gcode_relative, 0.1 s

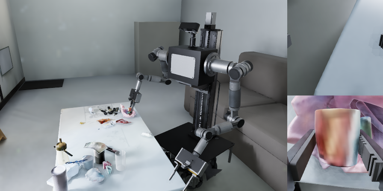R 271 -493 74, 31 -9 -95, -27 -96 0, 38. L 585 382 33, 73 -1 -69, 2 -100 4, 92. Base. Camera 1288 992 862, -58 -74 -34, -79 62 0

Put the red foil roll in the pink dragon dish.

T1 G91 G1 X2.8 Y-0.6 Z-8.4 A0.0 B0.0 C0.0 S0.0
